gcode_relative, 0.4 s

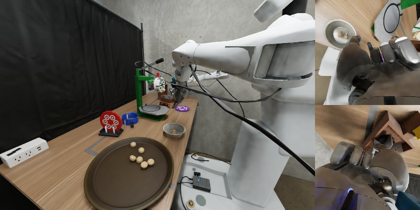R 585 -504 59, 23 27 -93, -88 46 -8, 0, tips -13 -152 237, -13 -160 237, -3 -140 142, 17 -141 135, 35 -148 125. L 414 136 164, 59 10 -80, 4 -100 -9, 30, tips -60 145 223, -59 185 224, -30 149 127, -9 151 124, 10 157 116. Camera 279 780 407, 33 -88 -34, -94 -35 -1

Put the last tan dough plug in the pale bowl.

T1 G91 G1 X0.1 Y0.5 Z-0.1 A0.0 B0.0 C0.0 S0.0
T2 G91 G1 X18.5 Y-42.7 Z38.9 A-2.0 B-5.0 C-3.0 S32.7
